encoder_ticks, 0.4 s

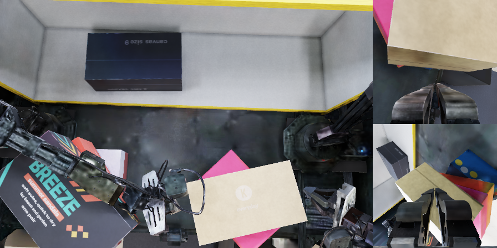R joints 98 -16 35 -39 107 70, -162 -360 221, 42 67 -61, -69 -20 -69, 0. L joints -26 7 4 9 40 -55, -218 -9 212, -18 -60 -78, -88 -25 40, 0. Camera -147 -29 989, 20 1 -98, 4 -100 0
3165,1866,2443,1602,3263,2849,0,1753,2133,2090,2156,2507,1423,0

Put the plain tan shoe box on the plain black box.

3162,1880,2468,1580,3258,2857,0,1742,2147,2064,2176,2498,1408,0
